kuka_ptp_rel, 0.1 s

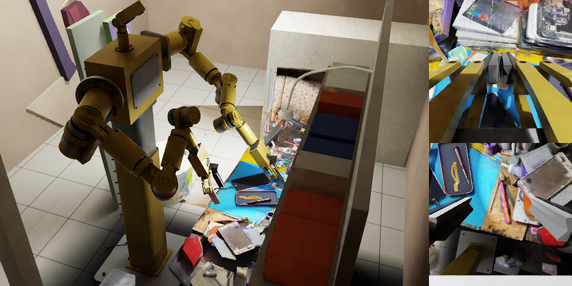R joints -31 67 40 -117 43 119 67, 425 -206 128, 43 7 -90, 17 -99 0, 87. L joints 21 102 6 -43 -40 72 -89, 613 74 21, 58 6 -82, 10 -100 0, 6. Camera 860 -1475 1290, -28 78 -56, 94 34 0

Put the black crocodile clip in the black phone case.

R: GRIP(88.0)
L: PTP_REL {A1 -0.74, A2 -0.21, A3 -0.64, A4 -1.25, A5 -0.40, A6 1.43, A7 0.22}
L: GRIP(2.8)
